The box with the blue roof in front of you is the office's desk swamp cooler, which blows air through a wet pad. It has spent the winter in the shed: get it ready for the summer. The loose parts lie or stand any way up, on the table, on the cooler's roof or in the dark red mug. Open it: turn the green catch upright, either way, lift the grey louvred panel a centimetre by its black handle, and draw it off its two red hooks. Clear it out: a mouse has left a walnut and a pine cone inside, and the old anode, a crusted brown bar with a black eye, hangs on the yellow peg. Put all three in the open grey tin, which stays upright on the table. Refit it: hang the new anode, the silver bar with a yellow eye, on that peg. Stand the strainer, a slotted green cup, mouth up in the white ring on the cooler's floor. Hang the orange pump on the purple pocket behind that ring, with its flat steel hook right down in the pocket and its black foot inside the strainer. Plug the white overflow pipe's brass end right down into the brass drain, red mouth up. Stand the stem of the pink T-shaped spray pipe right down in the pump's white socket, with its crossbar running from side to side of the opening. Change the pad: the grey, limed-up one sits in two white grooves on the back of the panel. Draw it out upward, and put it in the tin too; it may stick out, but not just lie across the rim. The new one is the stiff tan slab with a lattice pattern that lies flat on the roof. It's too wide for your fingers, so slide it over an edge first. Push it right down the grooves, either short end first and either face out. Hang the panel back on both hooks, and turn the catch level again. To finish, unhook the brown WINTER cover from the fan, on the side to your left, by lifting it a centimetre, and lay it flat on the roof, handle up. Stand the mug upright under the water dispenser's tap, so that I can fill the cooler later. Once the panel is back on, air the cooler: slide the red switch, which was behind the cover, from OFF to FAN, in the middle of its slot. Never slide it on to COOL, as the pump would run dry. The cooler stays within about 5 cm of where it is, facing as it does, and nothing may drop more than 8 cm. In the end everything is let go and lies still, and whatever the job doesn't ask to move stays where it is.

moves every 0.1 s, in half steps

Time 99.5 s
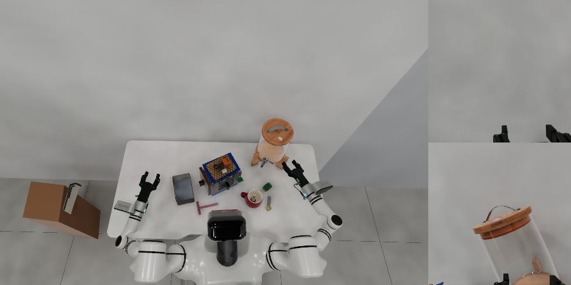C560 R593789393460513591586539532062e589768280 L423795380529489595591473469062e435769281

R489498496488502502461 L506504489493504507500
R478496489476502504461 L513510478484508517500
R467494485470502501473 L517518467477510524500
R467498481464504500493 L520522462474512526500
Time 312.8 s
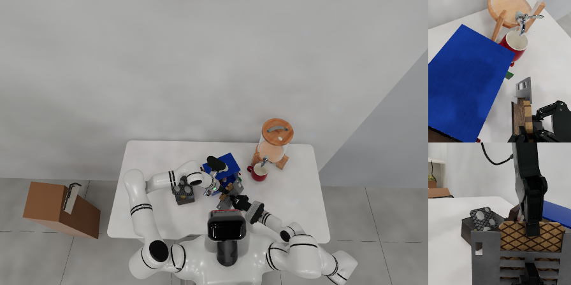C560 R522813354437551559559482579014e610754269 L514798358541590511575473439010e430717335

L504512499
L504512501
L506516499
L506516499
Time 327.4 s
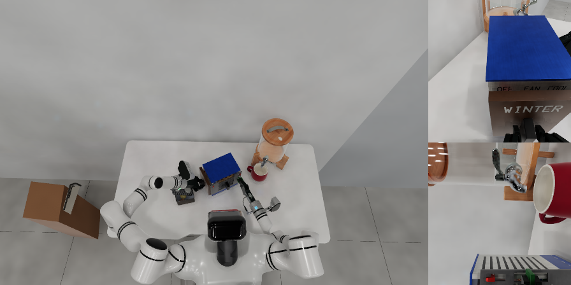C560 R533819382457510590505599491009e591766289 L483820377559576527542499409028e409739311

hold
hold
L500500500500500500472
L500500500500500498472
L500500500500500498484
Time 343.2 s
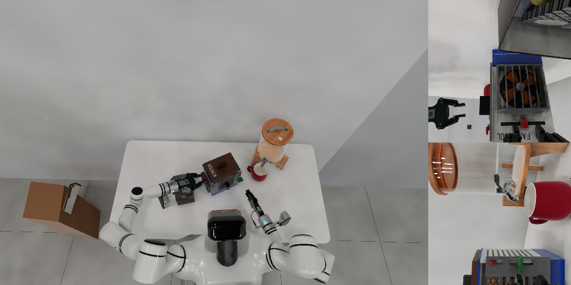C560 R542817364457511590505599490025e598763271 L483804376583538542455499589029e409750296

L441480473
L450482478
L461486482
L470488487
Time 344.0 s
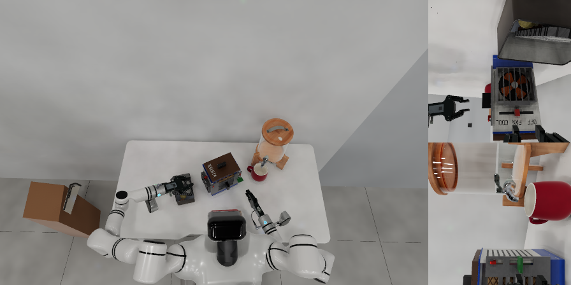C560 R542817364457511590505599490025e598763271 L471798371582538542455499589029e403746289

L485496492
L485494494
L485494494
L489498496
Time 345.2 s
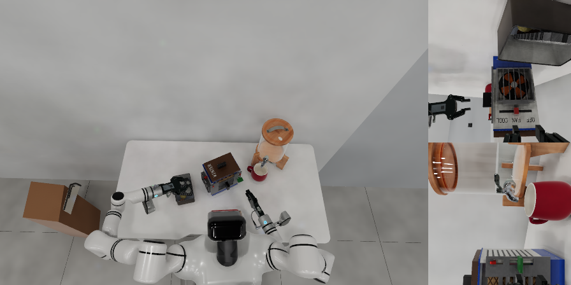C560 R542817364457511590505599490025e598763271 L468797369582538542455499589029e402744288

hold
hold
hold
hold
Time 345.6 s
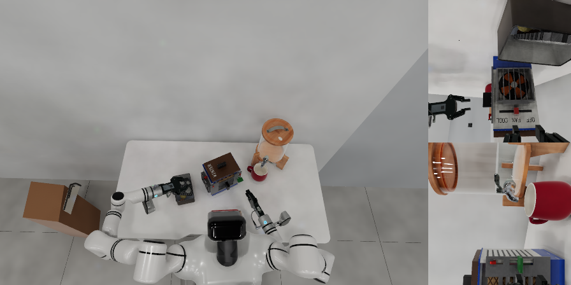C560 R542817364457511590505599490025e598763271 L468797369582538542455499589029e402744288

done
